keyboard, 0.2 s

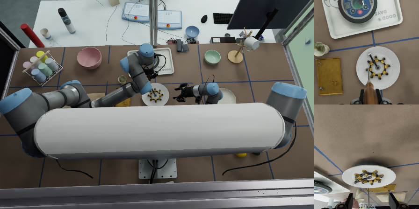R 144 1296 607, -74 65 18, -23 0 -97, 69. L -48 1155 653, 0 100 0, 99 0 -12, 25. Camera 1438, 1 93 37, 100 -1 0

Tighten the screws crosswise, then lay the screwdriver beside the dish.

L> s1 x24
